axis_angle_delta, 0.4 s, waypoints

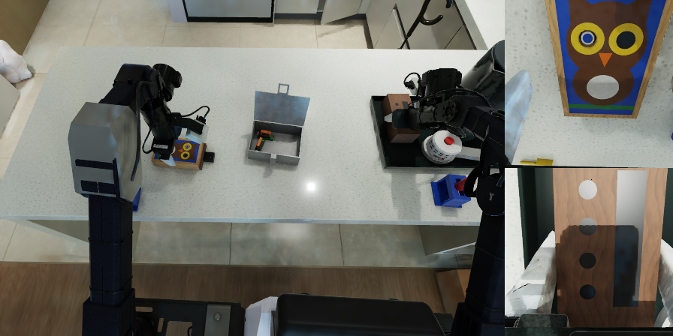R 557 -321 32, 50 2 -86, 3 -100 0, 64. L 433 289 54, 2 0 -100, -100 6 -2, 97. Camera 72 74 691, 43 2 -90, 4 -100 0

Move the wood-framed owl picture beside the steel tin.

right position: -1.3 0.0 2.4; rotation: 0.02 -1.00 -0.02 0.1; gripper: 9.0
left position: -0.2 -0.1 -3.6; rotation: -0.34 0.94 0.01 1.3; gripper: 9.4
